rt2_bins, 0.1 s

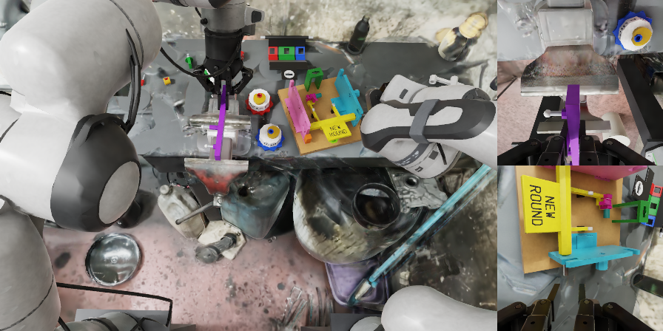R 579 -341 126, 53 13 -84, 81 23 54, 24. L 521 58 234, -48 3 -88, -6 -100 0, 13. Camera 72 -2 922, 39 0 -92, 2 -100 1

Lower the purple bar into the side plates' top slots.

0 128 128 128 128 128 128 185 128 128 128 128 128 128 255
